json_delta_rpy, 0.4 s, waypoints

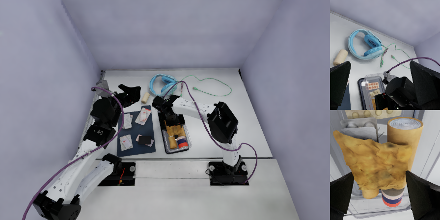R 231 -14 56, 15 -10 -98, 20 -97 13, 86. L 304 200 320, 98 -17 -1, -13 -77 62, 96. Camera -114 37 846, 51 0 -86, 0 -100 0

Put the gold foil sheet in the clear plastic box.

{"right": {"position": {"x": -1.0, "y": -1.1, "z": 7.6}, "grip": 1.00}, "left": {"position": {"x": 0.2, "y": 14.8, "z": -50.7}, "rotation": {"roll": 6.9, "pitch": 12.9, "yaw": -1.3}, "grip": 0.94}}
